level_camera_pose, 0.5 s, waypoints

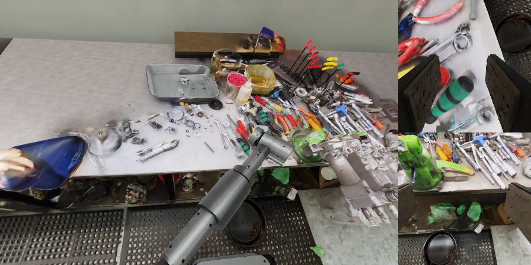R 760 436 87, -3 61 79, 100 0 4, 78. L 309 632 276, 43 88 22, -23 34 -91, 37. Camera 698, 8 86 50, 100 -10 0
R690609272497561579600500504078 L577658319543588522477534409037

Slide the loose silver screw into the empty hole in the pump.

R690609272497561579600500504077 L586662316543588522477534409037
